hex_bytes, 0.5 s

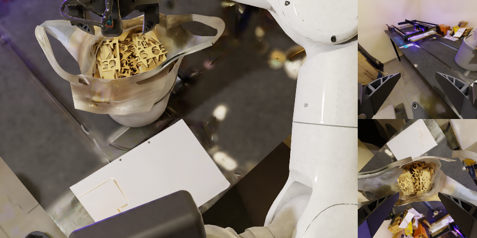R -94 769 475, 0 100 0, -100 0 -4, 89. L -426 893 227, -10 57 81, 99 2 11, 90. Camera 1106, 2 93 36, 100 -2 0

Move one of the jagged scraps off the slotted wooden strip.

7F57F1A817E27FA7521C3800800800800800800000
